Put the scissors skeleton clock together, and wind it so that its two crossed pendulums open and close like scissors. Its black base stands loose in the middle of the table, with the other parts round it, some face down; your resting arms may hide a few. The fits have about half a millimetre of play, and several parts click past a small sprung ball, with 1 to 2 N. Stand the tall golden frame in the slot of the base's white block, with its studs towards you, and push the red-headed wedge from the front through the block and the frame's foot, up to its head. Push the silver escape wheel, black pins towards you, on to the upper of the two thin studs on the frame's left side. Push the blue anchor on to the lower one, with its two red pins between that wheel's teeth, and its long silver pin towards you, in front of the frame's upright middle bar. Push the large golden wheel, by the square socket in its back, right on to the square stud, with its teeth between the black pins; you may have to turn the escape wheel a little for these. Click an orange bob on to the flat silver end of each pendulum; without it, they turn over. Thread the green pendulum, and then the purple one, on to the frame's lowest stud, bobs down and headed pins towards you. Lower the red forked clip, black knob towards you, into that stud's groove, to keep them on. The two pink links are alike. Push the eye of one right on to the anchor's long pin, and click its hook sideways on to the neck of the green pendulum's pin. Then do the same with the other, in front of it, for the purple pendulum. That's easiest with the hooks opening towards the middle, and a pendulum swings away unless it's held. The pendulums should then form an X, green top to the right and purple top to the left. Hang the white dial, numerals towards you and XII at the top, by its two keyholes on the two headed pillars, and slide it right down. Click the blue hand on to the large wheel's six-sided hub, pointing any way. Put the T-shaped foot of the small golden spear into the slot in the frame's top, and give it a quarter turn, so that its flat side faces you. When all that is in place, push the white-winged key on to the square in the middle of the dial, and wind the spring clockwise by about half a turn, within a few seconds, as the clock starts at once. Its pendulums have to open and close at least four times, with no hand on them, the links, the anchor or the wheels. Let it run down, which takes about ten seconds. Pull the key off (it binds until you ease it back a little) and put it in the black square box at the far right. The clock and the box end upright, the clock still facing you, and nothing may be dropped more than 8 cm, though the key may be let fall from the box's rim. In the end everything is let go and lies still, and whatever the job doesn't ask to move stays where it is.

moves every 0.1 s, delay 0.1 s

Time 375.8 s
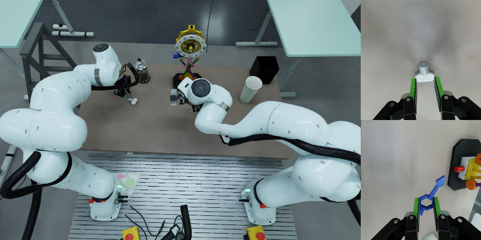C564 R519727394498586551492449586026e599631285 L427750411511599497540499592033e407633305

R497456522533502502490
R496456522533503502490
R495454523533503503490
R495452524533502503490
R495450523532502503490
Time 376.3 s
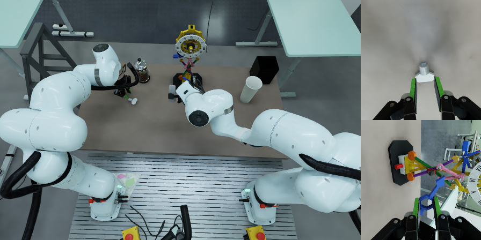C564 R517703406498544590496410544026e599631278 L427750411511599497540499592033e407633305

R494449523531502503490
R494454521526501503490
R494462520520501502490
R497475519513501501490
R496484520509500501490
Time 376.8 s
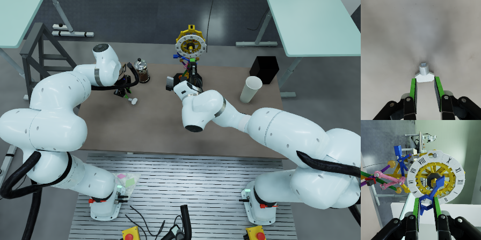C564 R515681417501503600499400503026e596632282 L427750411511599497540499592033e407633305

R498495519504500501490
R499497517
R498498508
R499499502
hold
